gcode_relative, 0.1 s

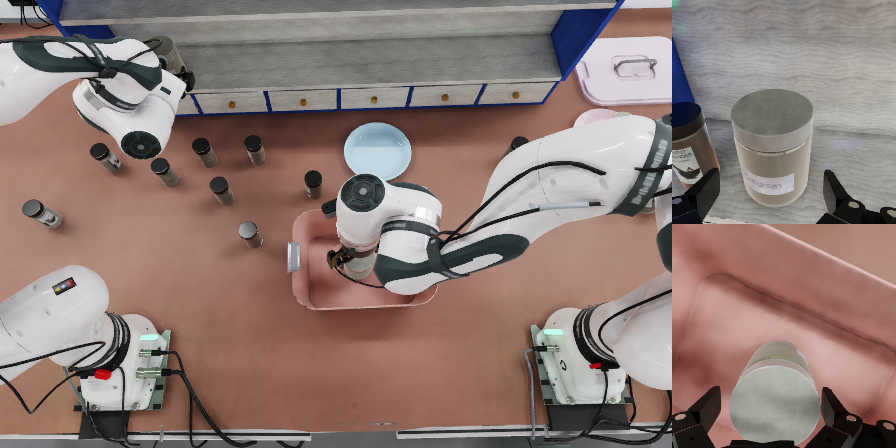R 185 -22 86, -1 0 -100, 42 -91 0, 86. L 644 448 186, 88 14 -45, 16 -99 -1, 86. Camera -88 27 1045, 35 0 -94, -1 -100 -1

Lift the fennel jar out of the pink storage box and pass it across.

T1 G91 G1 X0.1 Y0.0 Z-0.4 A0.1 B0.1 C0.0 S81.9
